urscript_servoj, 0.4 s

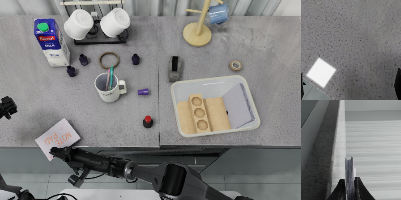R joints 69 142 -94 -12 -46 -79, 192 337 20, 22 98 0, 0 0 100, 7. L joints 32 79 -76 0 62 -2, 272 487 160, 37 28 -88, 57 -82 -3, 84. Camera -3 8 849, 44 0 -90, 1 -100 1
servoj([1.2054, 2.4827, -1.6418, -0.2033, -0.8058, -1.3827]) # right
rq_move(237) # right
servoj([0.5502, 1.3799, -1.3278, -0.0005, 1.0889, -0.0389]) # left
rq_move(41) # left

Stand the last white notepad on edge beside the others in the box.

servoj([1.2060, 2.3384, -1.5604, -0.2133, -0.7548, -1.3694]) # right
rq_move(255) # right
rq_move(39) # left
